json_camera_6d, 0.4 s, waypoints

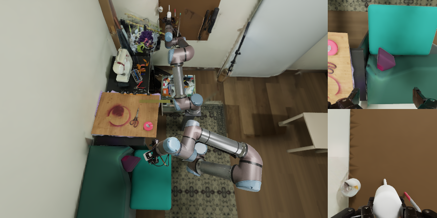R 54 -981 1606, 3 -92 38, 100 2 -1, 42. L -88 290 1011, -44 37 82, 0 91 -41, 87. Camera 1450, 0 -38 -93
{"right": {"position": [0.054, -0.981, 1.606], "rotation": [0.002, -0.384, -0.923, 1.000, 0.024, -0.008], "gripper": 0.042}, "left": {"position": [-0.088, 0.290, 1.011], "rotation": [0.899, 0.174, 0.401, 0.004, 0.914, -0.406], "gripper": 0.087}}

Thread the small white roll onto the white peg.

{"right": {"position": [0.054, -0.987, 1.595], "rotation": [0.001, -0.380, -0.925, 1.000, 0.026, -0.009], "gripper": 0.002}, "left": {"position": [-0.088, 0.290, 1.011], "rotation": [0.899, 0.175, 0.402, 0.004, 0.914, -0.406], "gripper": 0.088}}
